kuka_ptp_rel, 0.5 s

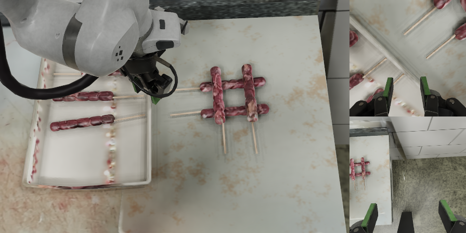R joints -3 -63 -8 -160 -3 126 -5, 350 -315 551, 48 1 -88, 0 -100 -1, 91. L joints 0 33 -6 -134 18 167 15, 484 187 85, 0 2 -100, -58 -82 -1, 45. Camera -8 5 856, 48 14 -86, 6 -99 -12

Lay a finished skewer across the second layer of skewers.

R: GRIP(90.7)
L: PTP_REL {A1 12.58, A2 -0.50, A3 -2.75, A4 -2.01, A5 7.35, A6 0.63, A7 22.60}
L: GRIP(44.0)
